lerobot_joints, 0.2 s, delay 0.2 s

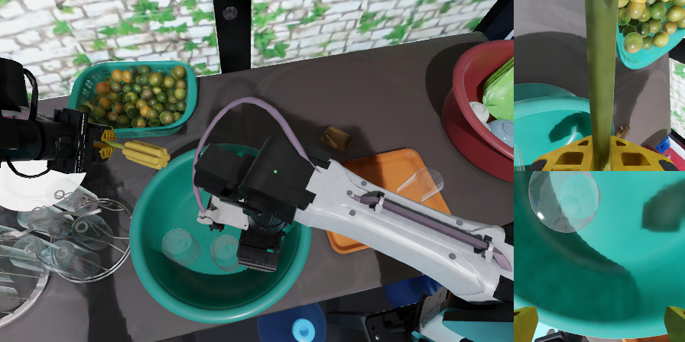R joints 51 109 106 -86 -1 -16, 225 -30 179, 0 4 -100, 92 -40 -2, 84. L joints -4 106 108 -65 22 -71, 433 216 241, 41 -39 -83, 76 -36 54, 6. Camera 103 9 700, 42 -9 -90, -21 -98 0
{"right_j1.pos": 50.6, "right_j2.pos": 108.6, "right_j3.pos": 106.2, "right_j4.pos": -86.1, "right_j5.pos": -1.1, "right_j6.pos": -15.7, "right_grip.pos": 89, "left_j1.pos": -4.2, "left_j2.pos": 105.5, "left_j3.pos": 107.8, "left_j4.pos": -64.7, "left_j5.pos": 21.5, "left_j6.pos": -71.2, "left_grip.pos": 7}

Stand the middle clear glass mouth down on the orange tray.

{"right_j1.pos": 55.8, "right_j2.pos": 115.6, "right_j3.pos": 117.2, "right_j4.pos": -87.5, "right_j5.pos": -0.3, "right_j6.pos": -7.1, "right_grip.pos": 90, "left_j1.pos": -4.2, "left_j2.pos": 105.5, "left_j3.pos": 107.8, "left_j4.pos": -64.7, "left_j5.pos": 21.5, "left_j6.pos": -71.2, "left_grip.pos": 0}
